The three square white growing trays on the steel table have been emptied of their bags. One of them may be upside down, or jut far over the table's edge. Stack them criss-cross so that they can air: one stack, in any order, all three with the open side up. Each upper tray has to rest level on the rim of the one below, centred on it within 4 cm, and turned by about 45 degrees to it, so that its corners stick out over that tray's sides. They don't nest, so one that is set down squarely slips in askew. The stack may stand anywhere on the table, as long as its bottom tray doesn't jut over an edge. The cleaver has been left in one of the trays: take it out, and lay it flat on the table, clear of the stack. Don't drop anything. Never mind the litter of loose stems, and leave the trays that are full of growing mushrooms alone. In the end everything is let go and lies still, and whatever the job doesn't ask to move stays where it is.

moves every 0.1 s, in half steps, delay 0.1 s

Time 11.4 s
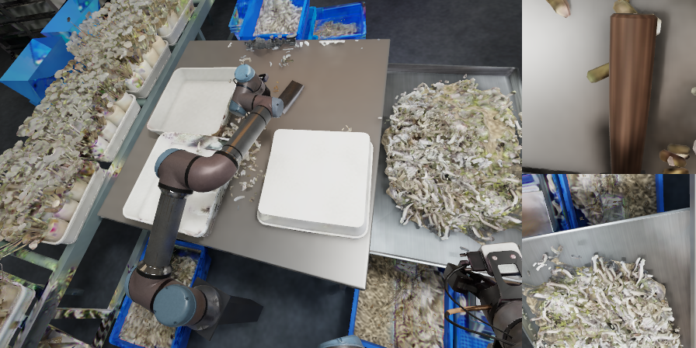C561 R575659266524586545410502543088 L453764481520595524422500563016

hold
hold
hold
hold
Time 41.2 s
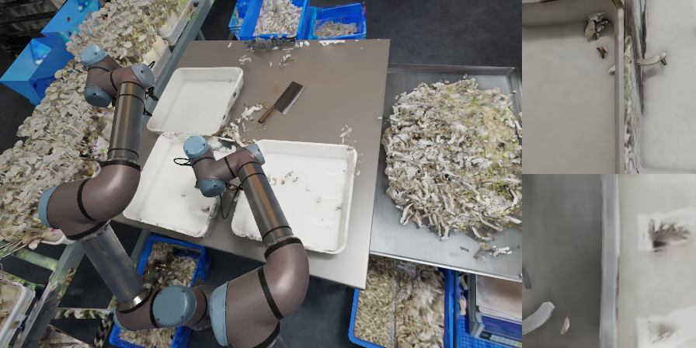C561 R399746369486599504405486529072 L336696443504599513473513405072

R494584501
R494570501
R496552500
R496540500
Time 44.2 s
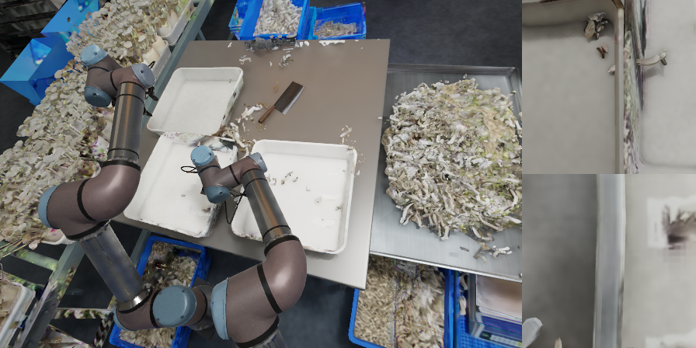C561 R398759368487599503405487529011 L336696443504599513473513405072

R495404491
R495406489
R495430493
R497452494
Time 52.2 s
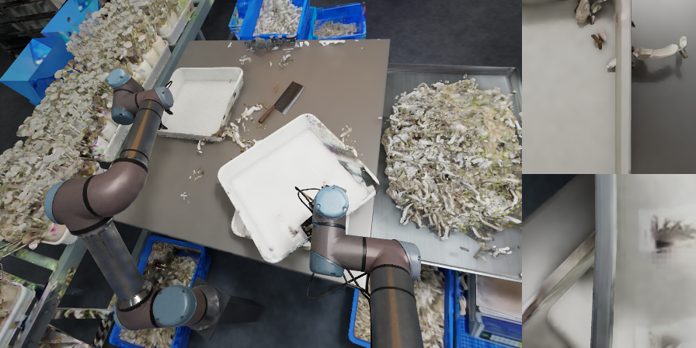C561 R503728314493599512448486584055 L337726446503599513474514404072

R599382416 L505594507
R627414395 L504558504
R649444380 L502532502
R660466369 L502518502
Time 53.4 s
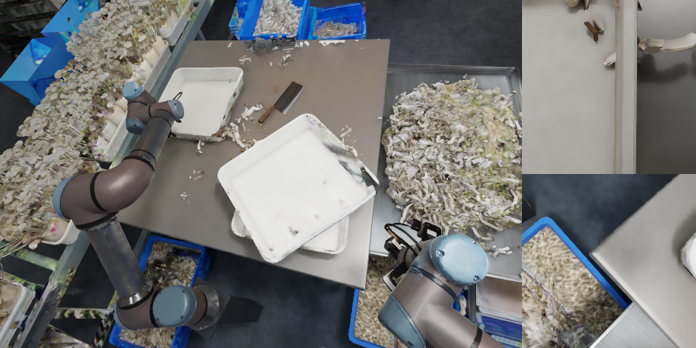C561 R549707278493599512448486584055 L338741447503599513474514404072

R522500479
R511502489
R503502494
R502504496
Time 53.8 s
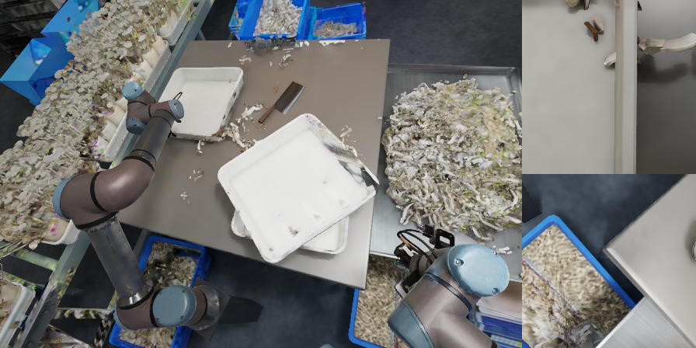C561 R553707274493599512448486584055 L338741447503599513474514404072

R500504498
hold
hold
hold
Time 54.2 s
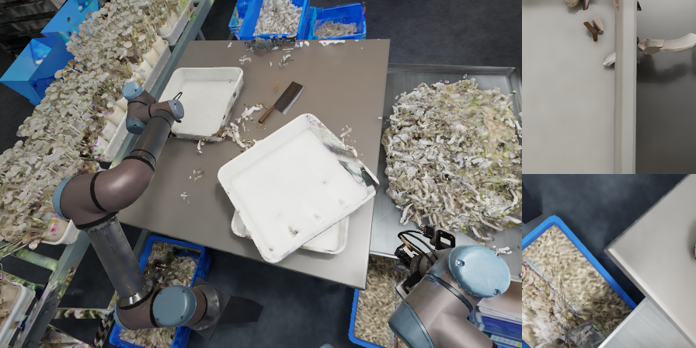C561 R553707274493599512448486584055 L338741447503599513474514404072

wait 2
L500514502
L502532504
L505556507
L507580507
L507592509
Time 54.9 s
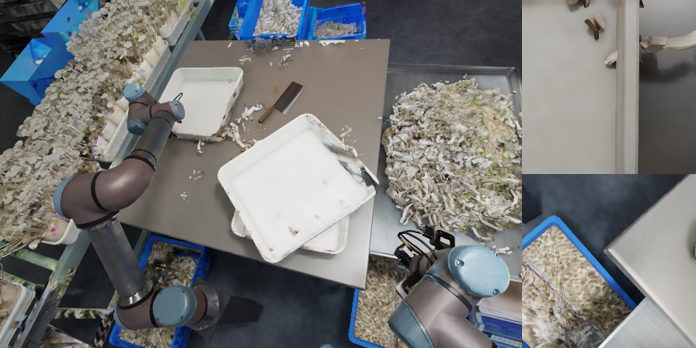C561 R553707274493599512448486585055 L338743448503599514474514404072

L509598511
L507586509
L507572507
L504554504
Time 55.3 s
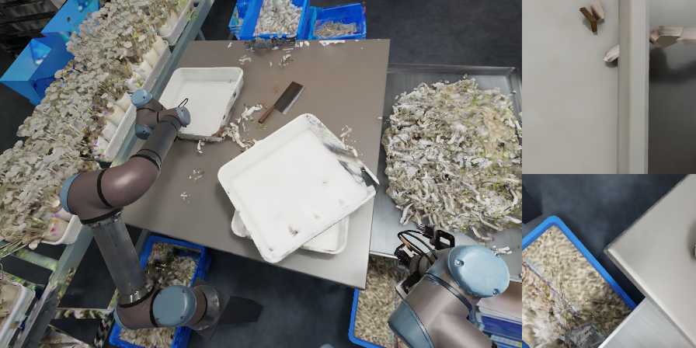C561 R553707274493599512448486585055 L339754449503599514474514404072

L504542502
L502530502
L502520500
L502514500
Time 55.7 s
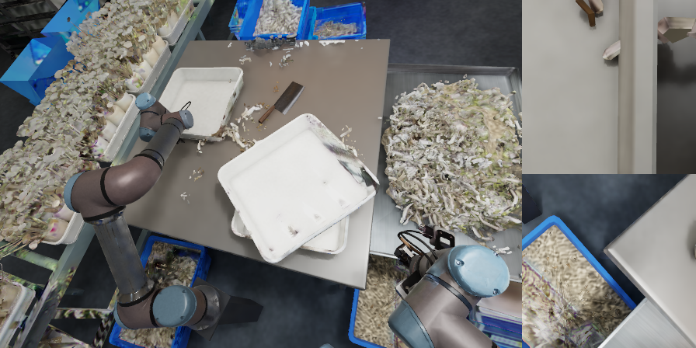C561 R553707274493599512448486584055 L339759450503599514474514404072

L502510500
L502508498
L502506498
L502506498
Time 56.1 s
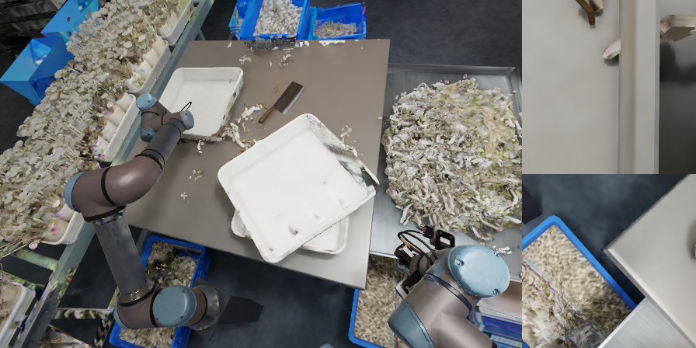C561 R553707274493599512448486584055 L340760450503599514474514404072

L502504498
hold
hold
hold
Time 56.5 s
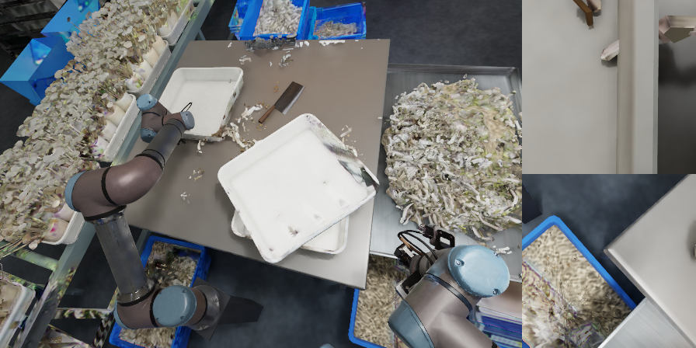C561 R553707274493599512448486584055 L340760449503599513474514404072

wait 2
L498498502500500500460
L498498502500500500460
L498498502500500500460
hold
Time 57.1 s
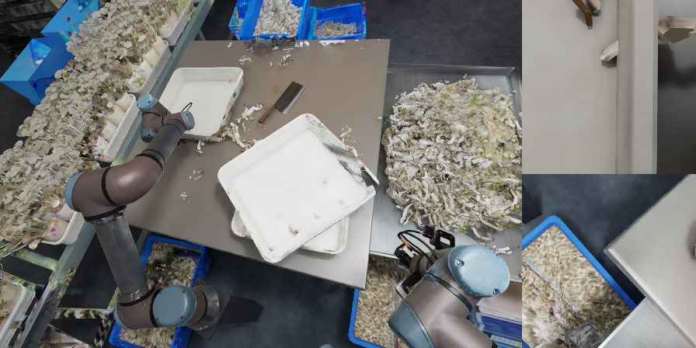C561 R553707274493599512448486584055 L340760449503599513474514404067

L498498500500500500460
L500498500500500500460
L500498500500500500467
L500500500500500500468
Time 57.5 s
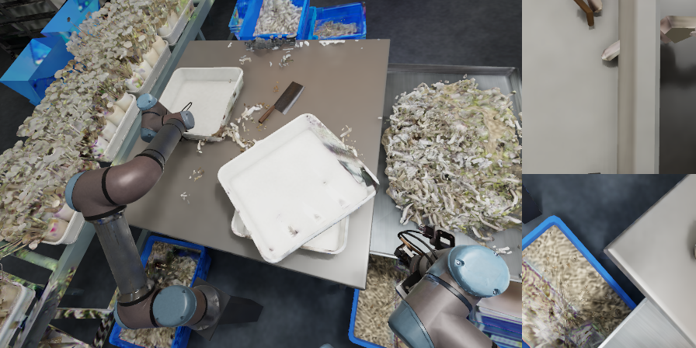C561 R553707274493599512448486584055 L340760450503599513474514404029

L500500500500500500474
L500500498500500500487
L500486500500500500490
L500470500500500500490
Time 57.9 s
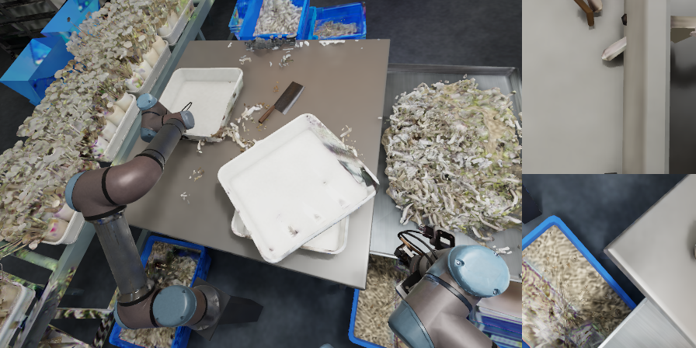C561 R553707274493599512448486584055 L340760450503599513474513404010

L500442500500500500490
L500412500
L500404504
L500406504
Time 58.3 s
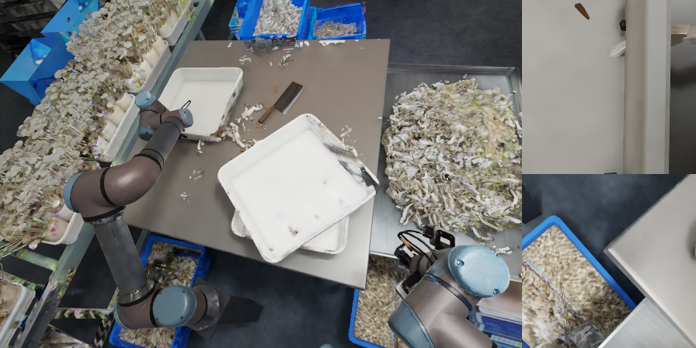C561 R553707274493599512448486584055 L340756449503599512474513404011

L500428504
L500450504
L500468504
L500480502
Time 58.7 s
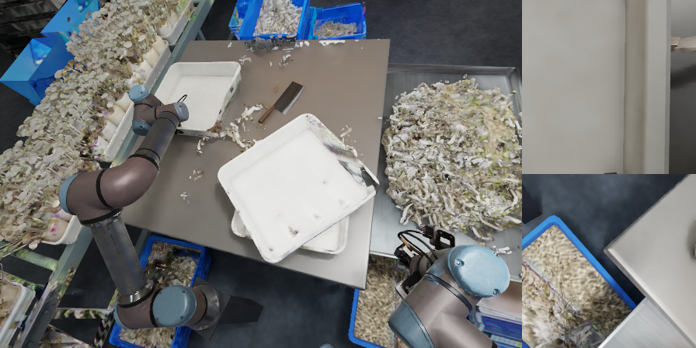C561 R553707274493599512448486584055 L340747449503599512474513404011

L500486502
L500488502
L500492502
hold
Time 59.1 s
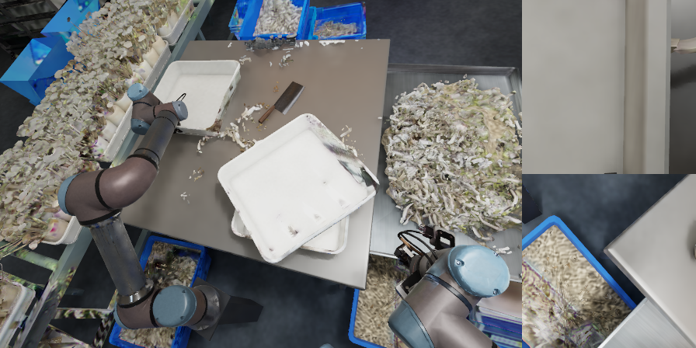C561 R553707274493599512448486584055 L340745449503599513474513404011

hold
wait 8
L507490491500504500490
L512474482500508500490
L528440461500516500490
